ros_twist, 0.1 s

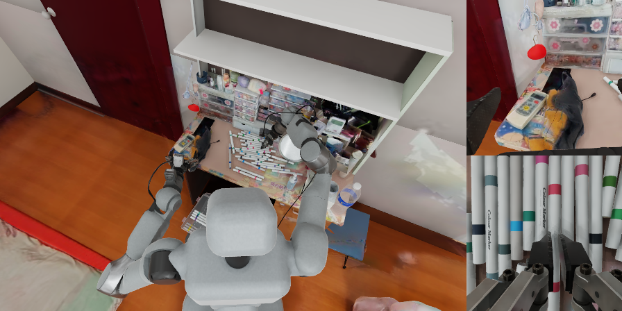R 684 -178 27, 7 34 -94, 98 -21 0, 10. L 545 220 212, 96 -12 -23, -12 -99 0, 100. Camera -182 31 1235, 56 -3 -83, -3 -100 2

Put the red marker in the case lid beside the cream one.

right_twist: {linear: {x: -0.003, y: 0.003, z: -0.023}, angular: {x: 0.00, y: 0.00, z: 0.00}}
right_gripper: {position: 0.009}
left_twist: {linear: {x: 0.000, y: 0.000, z: 0.000}, angular: {x: 0.00, y: 0.00, z: 0.00}}
left_gripper: {position: 0.100}
